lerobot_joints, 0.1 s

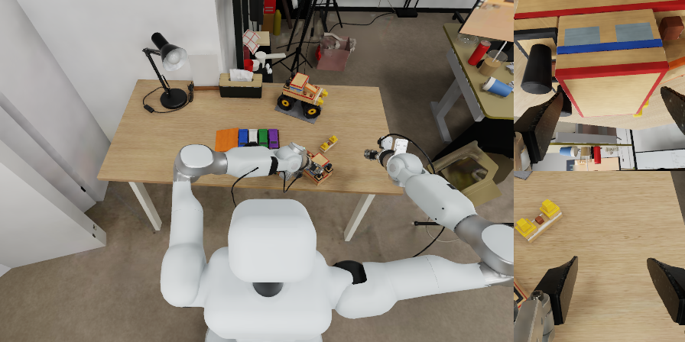R joints 102 21 -146 105 122 -22 21, 582 -442 181, 70 -4 -71, -6 -100 0, 61. L joints -34 -85 81 -78 64 -25 23, 598 -226 78, 47 -52 -71, 75 66 1, 79. Camera -171 20 1177, 55 2 -84, 2 -100 -1
{"right_j1.pos": 101.8, "right_j2.pos": 20.9, "right_j3.pos": -146.0, "right_j4.pos": 105.2, "right_j5.pos": 121.7, "right_j6.pos": -22.5, "right_j7.pos": 20.6, "right_grip.pos": 60, "left_j1.pos": -34.0, "left_j2.pos": -85.3, "left_j3.pos": 81.3, "left_j4.pos": -78.3, "left_j5.pos": 63.6, "left_j6.pos": -24.7, "left_j7.pos": 23.5, "left_grip.pos": 79}

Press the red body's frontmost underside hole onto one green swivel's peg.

{"right_j1.pos": 101.8, "right_j2.pos": 20.9, "right_j3.pos": -146.0, "right_j4.pos": 105.2, "right_j5.pos": 121.7, "right_j6.pos": -22.5, "right_j7.pos": 20.6, "right_grip.pos": 61, "left_j1.pos": -34.1, "left_j2.pos": -85.2, "left_j3.pos": 81.3, "left_j4.pos": -78.5, "left_j5.pos": 63.2, "left_j6.pos": -25.0, "left_j7.pos": 23.3, "left_grip.pos": 80}
